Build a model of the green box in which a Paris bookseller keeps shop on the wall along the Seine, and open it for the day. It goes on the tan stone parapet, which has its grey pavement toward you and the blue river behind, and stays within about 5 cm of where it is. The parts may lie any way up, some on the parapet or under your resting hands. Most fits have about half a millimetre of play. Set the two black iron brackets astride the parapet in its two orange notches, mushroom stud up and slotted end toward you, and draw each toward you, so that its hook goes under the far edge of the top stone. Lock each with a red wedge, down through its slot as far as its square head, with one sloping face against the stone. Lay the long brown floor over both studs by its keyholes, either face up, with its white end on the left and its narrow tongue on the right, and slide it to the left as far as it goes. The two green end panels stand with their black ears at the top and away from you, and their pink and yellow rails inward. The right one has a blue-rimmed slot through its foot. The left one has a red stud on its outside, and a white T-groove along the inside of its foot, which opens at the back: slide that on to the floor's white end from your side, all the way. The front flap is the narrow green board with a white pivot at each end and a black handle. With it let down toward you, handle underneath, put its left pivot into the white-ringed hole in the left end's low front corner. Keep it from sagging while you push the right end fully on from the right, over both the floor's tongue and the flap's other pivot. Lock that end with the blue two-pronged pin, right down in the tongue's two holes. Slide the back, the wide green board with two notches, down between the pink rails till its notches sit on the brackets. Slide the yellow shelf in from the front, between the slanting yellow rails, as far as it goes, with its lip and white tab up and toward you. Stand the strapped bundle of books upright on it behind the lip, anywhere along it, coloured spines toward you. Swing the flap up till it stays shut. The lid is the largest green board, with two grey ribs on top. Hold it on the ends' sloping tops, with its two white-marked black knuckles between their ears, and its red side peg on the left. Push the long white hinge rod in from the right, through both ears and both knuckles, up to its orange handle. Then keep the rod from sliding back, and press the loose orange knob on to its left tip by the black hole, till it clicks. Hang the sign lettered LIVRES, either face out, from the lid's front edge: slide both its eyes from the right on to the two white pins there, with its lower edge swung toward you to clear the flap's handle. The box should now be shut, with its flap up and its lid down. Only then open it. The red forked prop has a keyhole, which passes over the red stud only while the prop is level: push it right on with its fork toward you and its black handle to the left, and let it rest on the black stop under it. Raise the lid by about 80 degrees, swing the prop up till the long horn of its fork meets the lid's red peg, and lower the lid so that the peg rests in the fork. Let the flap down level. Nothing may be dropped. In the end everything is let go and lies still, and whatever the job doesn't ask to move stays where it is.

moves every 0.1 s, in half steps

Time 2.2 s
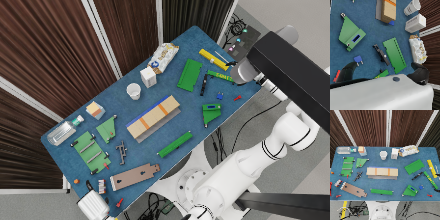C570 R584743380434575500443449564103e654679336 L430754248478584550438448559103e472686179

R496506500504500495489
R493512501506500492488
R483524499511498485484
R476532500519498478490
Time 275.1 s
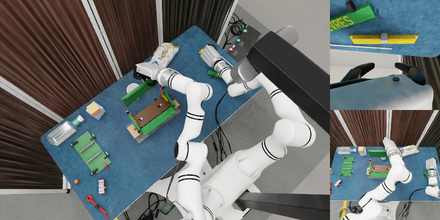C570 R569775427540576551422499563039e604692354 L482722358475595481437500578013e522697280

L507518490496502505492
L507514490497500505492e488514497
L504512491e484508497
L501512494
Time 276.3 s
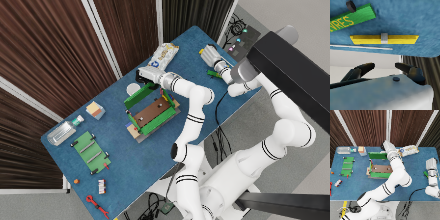C570 R569775427540577550422499563039e604692354 L483727356472594479438499578013e519700279

hold
hold
hold
hold
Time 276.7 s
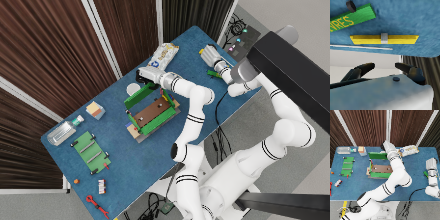C570 R569775427540577550422499563039e604692354 L483727356472594479438499578013e519700279

L497502501504502497492
L497504501505502494492
L498510499505502494492
L499512502505502494492
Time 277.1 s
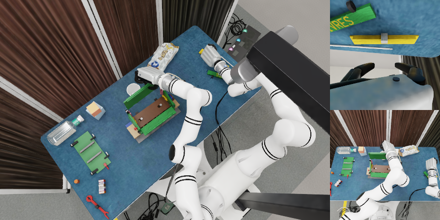C570 R569775427540577550422499563039e604692354 L483727356475595482438498579013e518702278

L500514500e476506495
L500514500e474500499
L496508498
L496506498
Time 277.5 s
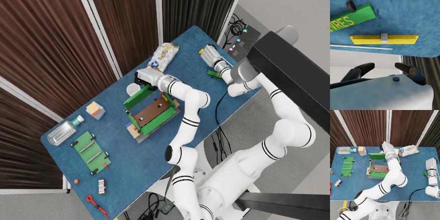C570 R569775427540577550422499563039e604692354 L483730356476596483438499579013e514703278

L496506498
L497506496e479496499
L500506500498502504492e479490501
L498504499495502506492
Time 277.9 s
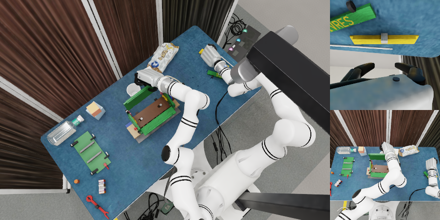C570 R569775427540577550422499563039e604692354 L482731355475595483439498579013e511703277

L501506503496500505492
L505508504496500505492
L505508503497502505492
L504508502498502504492
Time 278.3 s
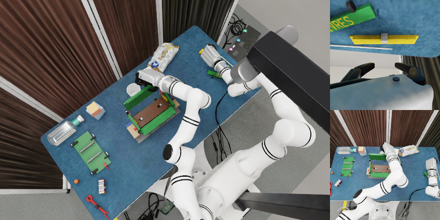C570 R569775427540577550422499563039e604692354 L482732356472594480439499579013e512701278

L504510500e497496501
L504512500e495496502
L501510498
L499510497
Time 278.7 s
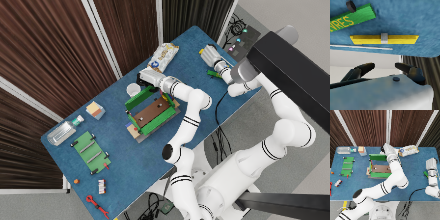C570 R569775427540577550422499563039e604692354 L483734356472594480439499579013e512702278

L501510498
L504508500
L502504501
L502504501
hold
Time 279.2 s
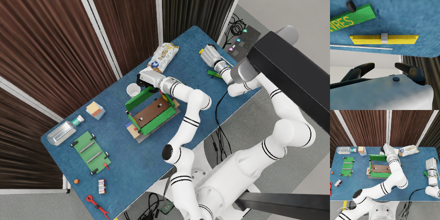C570 R569775427540577550422499563039e604692354 L483735355472594480439499579013e512702278

hold
hold
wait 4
L501502498501498503492
L501504498
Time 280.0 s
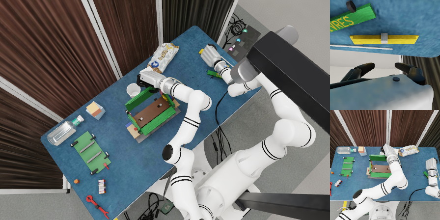C570 R569775427540577550422499563039e604692354 L483736355471594480439498579013e512703277

L501508498
L500506500
L500506500
L500506500
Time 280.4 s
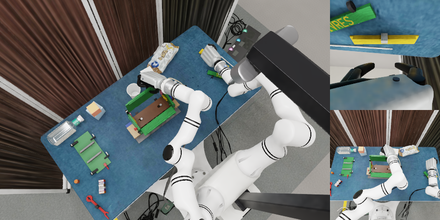C570 R569775427540577550422499563039e604692354 L484737355471594480439498579013e512703277

L500508500e491496500
L498508499e491496500
L495506497
L495508497
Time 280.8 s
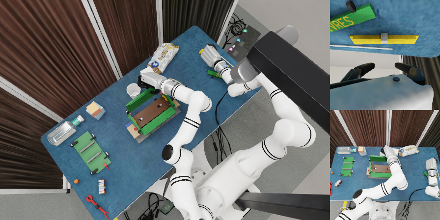C570 R569775427540577550422499563039e604692354 L484739355471593480439498579013e511703277

L498512499
L500512500
L498514499
L498514499
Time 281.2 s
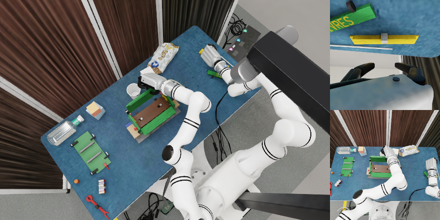C570 R569775427540577550422499563039e604692354 L484741356471594480439498579013e512704277

L499516497
L499516497
L498516499
L498516499
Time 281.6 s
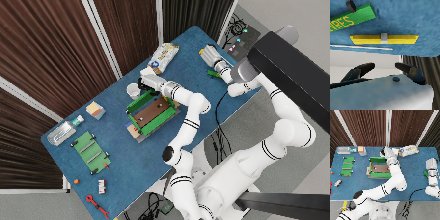C570 R569775427540577550422499563039e604692354 L484744355471594480439498579013e512705276

L498516499
L499516497e492498498
L499516497e491498500
L496514498
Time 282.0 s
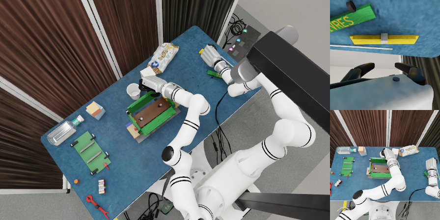C570 R569775427540577550422499563039e604692354 L484747355471593480439498579013e511706276

L496514500
L498516499
L498516499
L496516498
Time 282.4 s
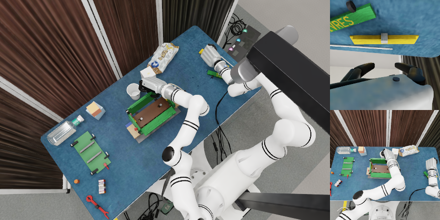C570 R569775427540577550422499563039e604692354 L484750355471594480439498579013e511706276

L496516498
L498514499
L498514499
L498516499
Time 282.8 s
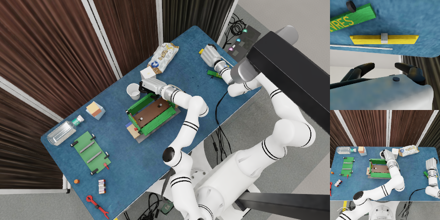C570 R569775427540577550422499563039e604692354 L484752355471594480439498579013e512707275

L498516499
L499516497
L499516497
L498516499
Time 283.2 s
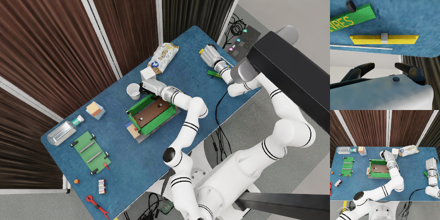C570 R569775427540577550422499563039e604692354 L484755355471594480439498579013e512708275

L498516499
L499516497
L499516497
L498516499
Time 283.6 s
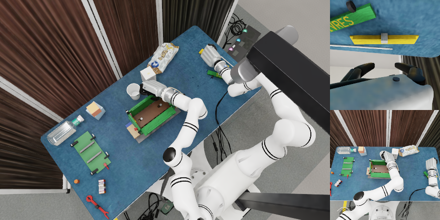C570 R569775427540577550422499563039e604692354 L484758355471593480439497579013e512708275

L498516499
L499514497
L500500500500500500492
L500500500
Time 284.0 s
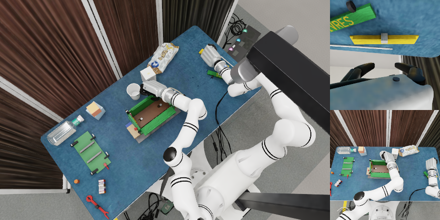C570 R569775427540577550422499563039e604692354 L484759356470593481439497579013e512708275

hold
hold
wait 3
L498498499501500498492
L496500498502500496492
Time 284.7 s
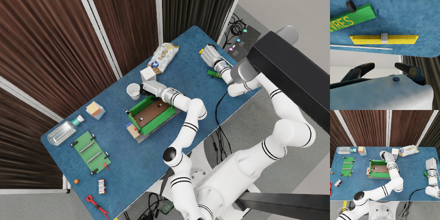C570 R569775427540577550422499563039e604692354 L484759356471594481439497579013e512708275

L497502496
L497504496499500497492
L499508497
L499510497
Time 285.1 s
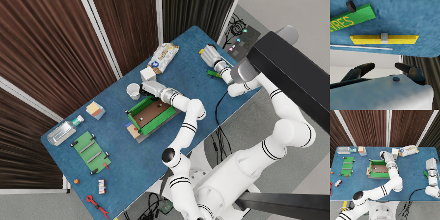C570 R569775427540577550422499563039e604692354 L483760356472594481439498579013e511708274

L499512497
L501512498
L501512498
L501512498
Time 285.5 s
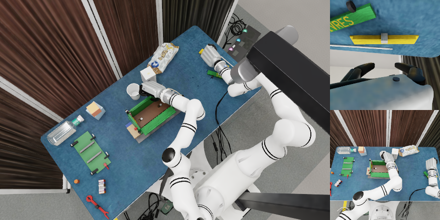C570 R569775427540577550422499563039e604692354 L483761356472594481439498579013e511709274

L501512498
L501508498
L502506496
L502506496
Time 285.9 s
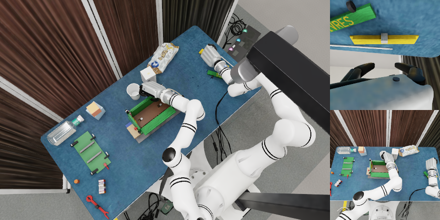C570 R569775427540577550422499563039e604692354 L483762356472594481439498579013e511708274

L502506496
L502506496
L502506496
L502506496
L502506496
L502504496
L501504498
L501500498500500500523
L501496498500500500523
